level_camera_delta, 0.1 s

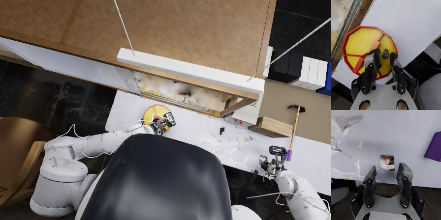R 545 1017 -106, 5 94 33, 99 0 -15, 59. L -18 973 83, 40 88 27, 42 8 -90, 24. Camera 1027, 0 98 18, 100 0 0

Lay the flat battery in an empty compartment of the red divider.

R501505502500500500501 L499500500500500500499
